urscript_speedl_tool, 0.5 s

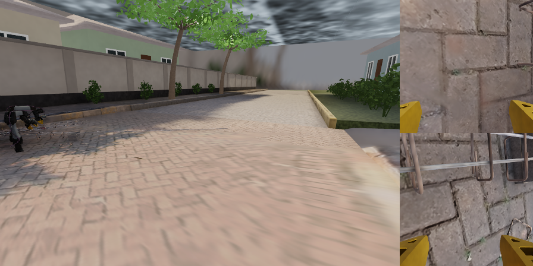R -2133 538 2743, 39 80 46, 85 -50 15, 56. L -2301 542 3094, 48 87 -15, 33 -34 -88, 71. Camera 759, 0 22 98, 100 0 0

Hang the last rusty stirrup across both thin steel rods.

speedl(in_tool([-0.031, 0.052, -0.004, 0.06, -0.07, 0.06]), a=5) # right
rq_move(51) # right
speedl(in_tool([0.000, 0.000, 0.000, 0.00, 0.00, 0.00]), a=5) # left
rq_move(60) # left
